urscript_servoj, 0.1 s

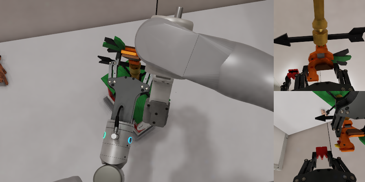R joints 135 11 -129 -81 13 -12 66, 539 -89 419, 47 -18 -86, 34 94 0, 26. L joints -64 33 97 -102 126 23 -58, 550 -12 366, 92 -34 20, 35 94 -1, 61. Camera 183 39 1065, 39 -6 -92, -15 -99 0
servoj([2.3642, 0.2001, -2.2561, -1.4141, 0.2284, -0.2015, 1.1566]) # right
rq_move(165) # right
servoj([-1.1232, 0.5746, 1.6962, -1.7808, 2.1949, 0.4055, -1.0089]) # left
rq_move(40) # left

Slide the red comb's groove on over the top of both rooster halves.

rq_move(223) # right
servoj([-1.1209, 0.5737, 1.6987, -1.7746, 2.1965, 0.4057, -1.0092]) # left
rq_move(94) # left
